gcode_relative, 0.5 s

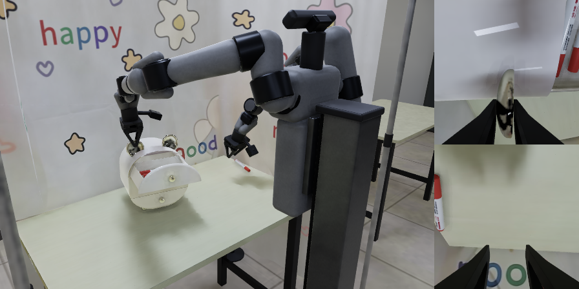R 488 -181 115, 39 0 -92, -7 100 -3, 35. L 531 253 257, -1 -8 -100, -95 30 -1, 16. Camera -587 808 694, 72 -61 -34, -64 -76 0

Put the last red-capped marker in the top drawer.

T1 G91 G1 X14.0 Y-63.8 Z-27.5 A0.6 B-1.6 C-10.5 S34.9
T2 G91 G1 X0.0 Y0.0 Z0.0 A0.0 B0.0 C0.0 S3.7
